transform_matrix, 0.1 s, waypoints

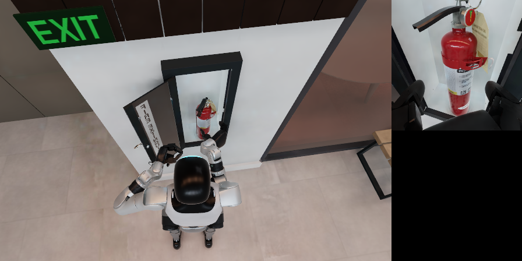R 379 -92 944, 88 40 -27, 41 -91 -1, 88, tips -18 32 133, -20 135 128, -48 46 59. L 230 54 951, 11 -97 -23, 99 11 1, 0, tips -1 80 121, 1 86 128, 45 45 60. Camera -199 -20 1946, 48 1 -87, -2 -100 -2
right matrix: 0.251 0.411 0.876 0.379 0.099 -0.912 0.399 -0.092 0.963 -0.013 -0.270 0.944; gripper: 0.088; thumb: -0.018 0.032 0.133; index: -0.020 0.135 0.128; middle: -0.048 0.046 0.059
left matrix: -0.021 0.994 0.111 0.230 0.228 0.113 -0.967 0.054 -0.973 0.005 -0.229 0.951; gripper: 0.000; thumb: -0.001 0.080 0.121; index: 0.001 0.086 0.128; middle: 0.045 0.045 0.060

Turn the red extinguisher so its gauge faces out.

right matrix: 0.237 0.430 0.871 0.383 0.101 -0.903 0.418 -0.082 0.966 -0.010 -0.257 0.948; gripper: 0.094; thumb: -0.018 0.033 0.134
left matrix: -0.026 0.992 0.125 0.229 0.227 0.128 -0.966 0.064 -0.974 0.003 -0.228 0.951
